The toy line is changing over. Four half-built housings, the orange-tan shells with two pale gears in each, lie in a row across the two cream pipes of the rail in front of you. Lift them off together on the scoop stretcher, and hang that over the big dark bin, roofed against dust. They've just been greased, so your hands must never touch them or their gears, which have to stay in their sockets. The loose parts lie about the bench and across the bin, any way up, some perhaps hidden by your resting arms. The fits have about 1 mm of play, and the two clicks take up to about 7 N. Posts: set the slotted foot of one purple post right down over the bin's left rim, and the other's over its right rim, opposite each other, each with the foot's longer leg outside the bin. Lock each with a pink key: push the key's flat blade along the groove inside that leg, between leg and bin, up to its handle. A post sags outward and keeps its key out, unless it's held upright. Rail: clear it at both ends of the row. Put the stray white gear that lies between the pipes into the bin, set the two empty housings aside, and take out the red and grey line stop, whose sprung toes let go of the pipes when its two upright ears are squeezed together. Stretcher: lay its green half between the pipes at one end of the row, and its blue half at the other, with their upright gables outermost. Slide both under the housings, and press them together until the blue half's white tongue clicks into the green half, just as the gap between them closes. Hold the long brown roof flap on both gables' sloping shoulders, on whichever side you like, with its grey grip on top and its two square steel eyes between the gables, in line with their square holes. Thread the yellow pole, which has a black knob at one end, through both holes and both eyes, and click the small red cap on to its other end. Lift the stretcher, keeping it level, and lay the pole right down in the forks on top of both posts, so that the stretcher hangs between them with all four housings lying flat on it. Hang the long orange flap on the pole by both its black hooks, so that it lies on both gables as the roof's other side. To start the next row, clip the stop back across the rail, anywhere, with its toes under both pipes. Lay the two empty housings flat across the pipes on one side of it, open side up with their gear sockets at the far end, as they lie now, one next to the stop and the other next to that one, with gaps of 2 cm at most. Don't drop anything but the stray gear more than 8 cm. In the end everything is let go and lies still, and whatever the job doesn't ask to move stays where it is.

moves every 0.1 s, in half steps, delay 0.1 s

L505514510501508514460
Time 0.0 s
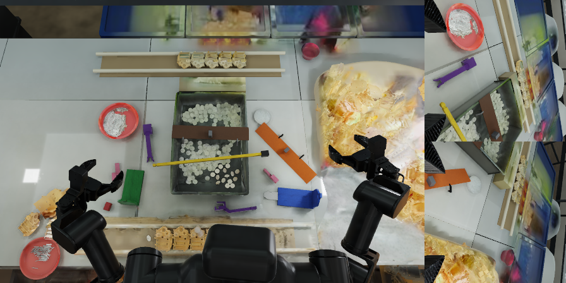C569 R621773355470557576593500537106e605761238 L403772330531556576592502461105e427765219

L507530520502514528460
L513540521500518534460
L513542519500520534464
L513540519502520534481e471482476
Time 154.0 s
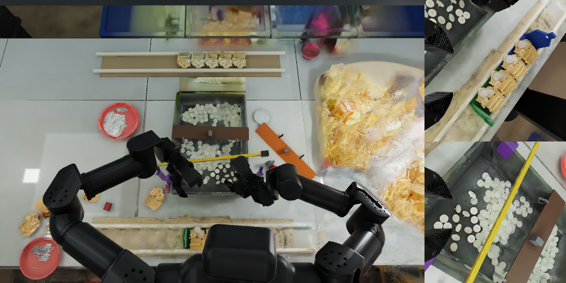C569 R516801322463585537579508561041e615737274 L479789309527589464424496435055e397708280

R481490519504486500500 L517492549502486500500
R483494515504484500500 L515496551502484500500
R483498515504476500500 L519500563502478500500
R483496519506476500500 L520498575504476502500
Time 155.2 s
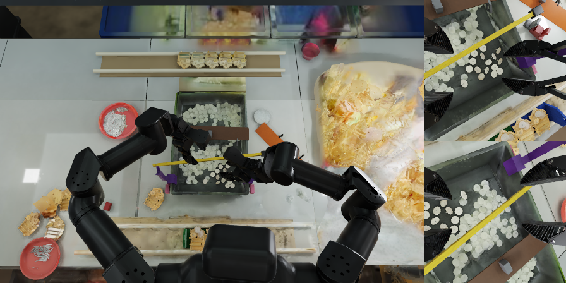C569 R511801333453585525548500588041e611730284 L486791345536591481457498410055e411709292

R505502512502484496500 L516514545500484500500
R509502514502484496500 L516516543502486500500
R515506515500478494500 L519524557502482500500
R525508523499478490500 L522528567502478500500
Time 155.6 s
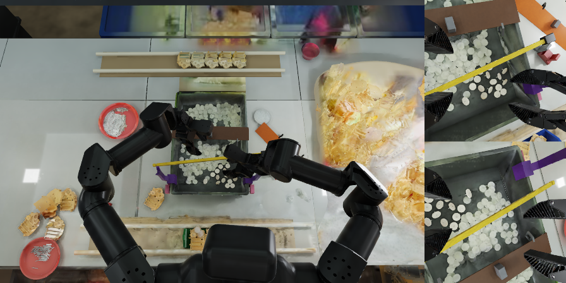C569 R513802335453586519535498593041e610726287 L488794356537592487469498405055e417711296

R515504515500486494500 L516520543502484500500
R521506517500484494500 L514522541502486500500
R533510520499478490500 L517530553500482500500
R544510528501478488500 L521532557500480500500
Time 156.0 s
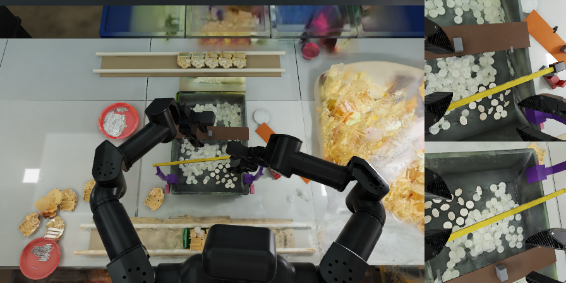C569 R518804339455588513523497597041e610721290 L489799366538592492482499402055e426714300

R550508529499478488500 L519528549502482500500
R560512533497478486500 L516526543502484500500
R562512537499480486500 L516524537502488500500
R560512533497482486500e498490504 L513514519500494500500
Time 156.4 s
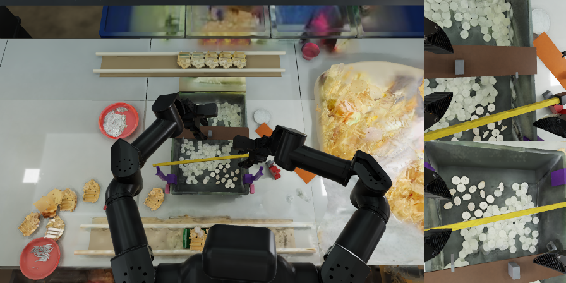C569 R529806345462592506507497600041e611715292 L491805376538593498494500400055e436717303

R554512527497484488500e496496504 L508506506
R543510522498488492500 L508502502
R535508516498490492500 L510500499
R519504511500494496500 L510500497
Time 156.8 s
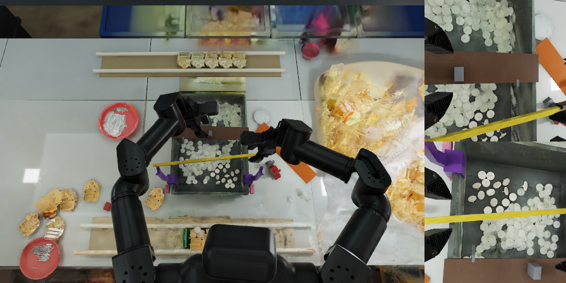C569 R540808351468595500496498600041e610713292 L492806378537593499496500400055e440718303

R512504505500496496500 L510500497
R514506505498494496500 L508500498
R516504507498494496500 L506500500
R512504505
